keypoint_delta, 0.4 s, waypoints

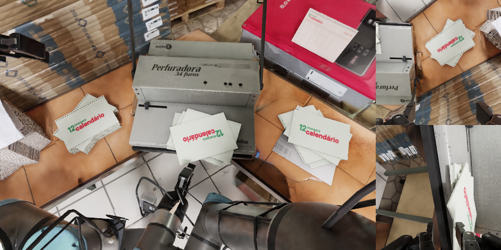R -20 699 162, 32 50 81, 19 -87 46, 36. L -351 347 323, 1 89 45, -100 -2 5, 87. Camera 768, -4 91 42, 100 4 0

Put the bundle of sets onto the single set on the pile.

R516501544502496501500504497
